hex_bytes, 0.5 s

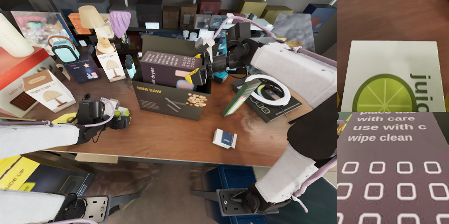R 90 302 398, -89 41 17, 21 6 97, 82. L -252 531 316, 18 71 68, 97 0 -25, 93. Camera 562, 2 84 55, 100 -2 0

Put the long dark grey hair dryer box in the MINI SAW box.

8287ED7EA80C8227F400080080080080080080000A
